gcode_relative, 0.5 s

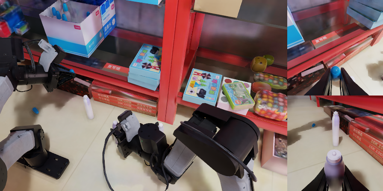R 164 112 78, 35 91 -23, 93 -36 1, 22. L 230 300 206, 77 -44 -46, -51 -86 -2, 15. Camera -221 -142 736, 63 25 -74, 38 -93 0

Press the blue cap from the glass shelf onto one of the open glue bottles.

T1 G91 G1 X0.3 Y-0.8 Z0.1 A0.0 B0.0 C0.0 S0.0
T2 G91 G1 X-5.7 Y-60.4 Z-10.5 A1.0 B2.3 C-18.9 S0.0
